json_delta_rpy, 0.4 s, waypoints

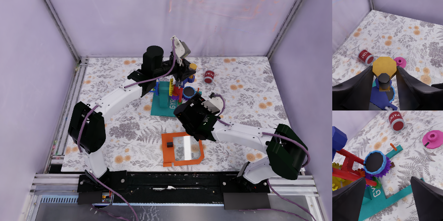R 310 -113 185, 91 -33 -26, -42 -77 -48, 70. L 401 -76 311, 42 -90 -14, -91 -42 -6, 32. Camera -194 15 965, 51 2 -86, 1 -100 -1

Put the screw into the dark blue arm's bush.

{"right": {"position": {"x": -0.1, "y": -0.1, "z": -0.1}, "rotation": {"roll": -0.1, "pitch": -0.1, "yaw": 0.0}}, "left": {"position": {"x": 3.2, "y": -2.0, "z": 5.0}, "rotation": {"roll": -0.5, "pitch": -1.6, "yaw": 0.5}, "grip": 0.00}}
